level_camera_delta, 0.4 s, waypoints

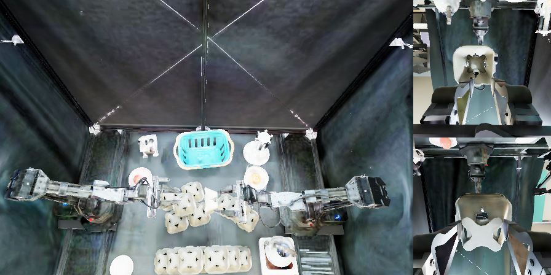R 58 967 209, -100 10 -1, 1 -2 -100, 57. L -86 964 227, 100 0 0, 0 1 100, 22. Camera 1254, 2 90 44, 100 -2 0

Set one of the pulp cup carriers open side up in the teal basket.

R497504512502503508489 L583503496500501499500
